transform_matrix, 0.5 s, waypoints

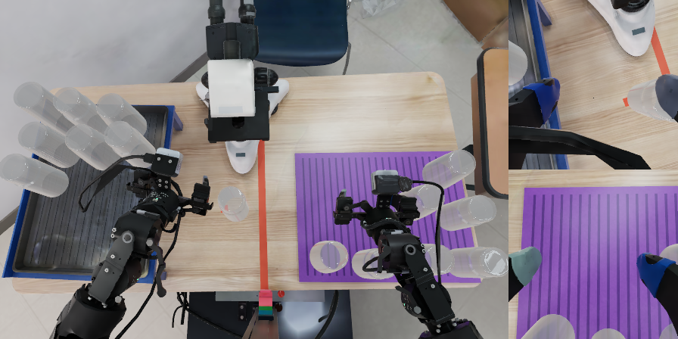R 296 -225 150, 66 1 -75, 0 -100 -2, 86. L 325 160 219, 68 -16 -72, -24 -97 -2, 78. Camera 141 -13 868, 29 4 -96, 0 -100 -5
right matrix: 0.755 -0.001 0.656 0.296 -0.013 -1.000 0.013 -0.225 0.656 -0.018 -0.754 0.150; gripper: 0.086
left matrix: 0.695 -0.242 0.677 0.325 -0.185 -0.970 -0.157 0.160 0.695 -0.017 -0.719 0.219; gripper: 0.078

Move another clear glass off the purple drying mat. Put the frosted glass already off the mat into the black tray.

right matrix: 0.630 -0.425 0.650 0.296 -0.298 -0.905 -0.304 -0.379 0.717 -0.002 -0.697 0.160; gripper: 0.087
left matrix: 0.625 -0.463 0.628 0.292 -0.332 -0.886 -0.323 0.074 0.706 -0.006 -0.708 0.163; gripper: 0.079
